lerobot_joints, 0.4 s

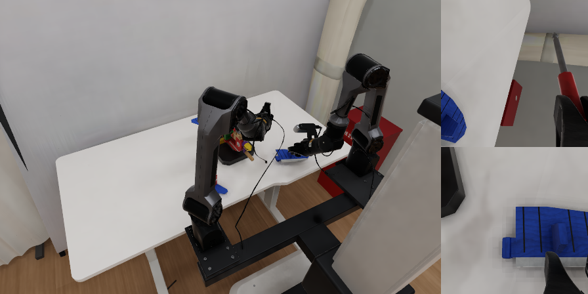R joints 76 104 -11 82 -43 11, 177 -183 80, 64 -4 -76, -25 -96 -16, 26. L joints -60 106 -46 -22 -35 -73, 273 -85 216, 60 -70 -40, 25 -31 92, 11. Camera -392 449 840, 66 -33 -68, -45 -89 0
{"right_j1.pos": 75.9, "right_j2.pos": 104.2, "right_j3.pos": -11.5, "right_j4.pos": 82.4, "right_j5.pos": -42.7, "right_j6.pos": 11.2, "right_grip.pos": 26, "left_j1.pos": -60.3, "left_j2.pos": 105.7, "left_j3.pos": -46.0, "left_j4.pos": -21.7, "left_j5.pos": -34.5, "left_j6.pos": -73.5, "left_grip.pos": 11}

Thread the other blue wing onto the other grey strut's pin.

{"right_j1.pos": 74.1, "right_j2.pos": 106.2, "right_j3.pos": -11.4, "right_j4.pos": 79.1, "right_j5.pos": -43.4, "right_j6.pos": 13.6, "right_grip.pos": 26, "left_j1.pos": -60.3, "left_j2.pos": 105.7, "left_j3.pos": -46.0, "left_j4.pos": -21.7, "left_j5.pos": -34.5, "left_j6.pos": -73.5, "left_grip.pos": 0}
